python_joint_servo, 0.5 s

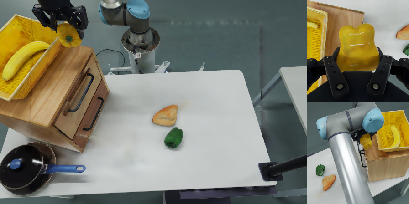R joints 111 -89 -73 -108 90 179, 483 50 445, 0 0 -100, -38 93 -1, 64. Camera 787 497 887, -42 -22 -88, -45 89 -1
arm.servo_j([1.942, -1.556, -1.271, -1.882, 1.575, 3.125])
arm.gripper.move(0.064)

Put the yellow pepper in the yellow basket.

arm.servo_j([1.873, -1.595, -1.194, -1.921, 1.575, 3.187])
arm.gripper.move(0.024)
